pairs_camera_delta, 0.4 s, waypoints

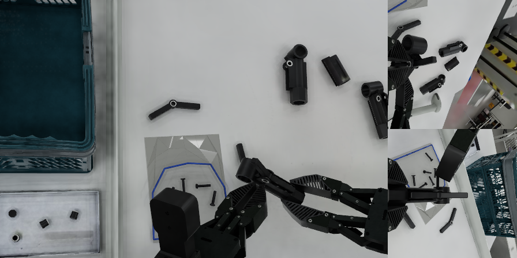R 158 106 810, -88 -22 43, 40 -84 38, 30. L 92 98 757, 53 -49 70, 84 16 -52, 7. Camera 846, 24 -27 -93

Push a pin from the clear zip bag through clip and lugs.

R: position x=+0 y=+0 z=+0 rotation rx=+0.0 ry=+0.1 rz=-0.1 grip=-30 | L: position x=+2 y=-5 z=+2 grip=-7
